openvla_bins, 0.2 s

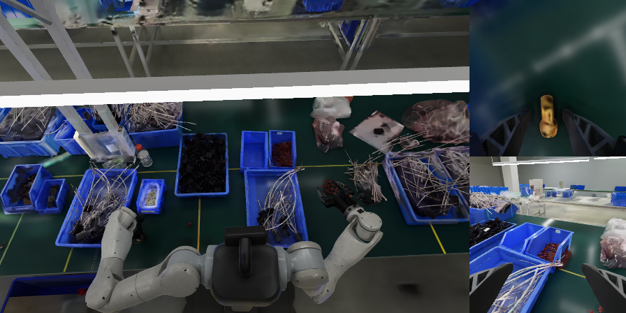R 421 140 1163, -41 -56 72, 90 -36 23, 82. L -493 416 1300, 1 56 83, 89 38 -26, 38. Camera 1321, -1 -56 -83

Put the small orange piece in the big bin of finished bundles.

128 128 128 128 128 128 255 128 129 129 128 128 128 114
